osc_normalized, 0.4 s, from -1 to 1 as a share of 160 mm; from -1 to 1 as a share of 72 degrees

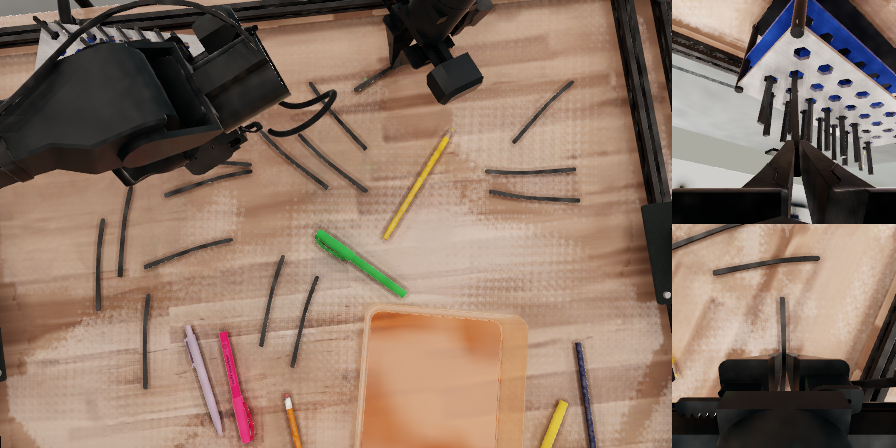R 286 -120 17, -13 31 -94, 91 41 1, 3. L 258 147 151, 65 19 -74, -40 91 -12, 3. Camera 5 -8 699, 11 -1 -99, -11 -99 0

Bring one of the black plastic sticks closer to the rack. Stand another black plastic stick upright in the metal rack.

[-0.007, 0.003, -0.005, -0.001, 0.001, -0.001, 1.00, 0.008, -0.014, -0.155, 0.036, 0.017, -0.007, 1.00]
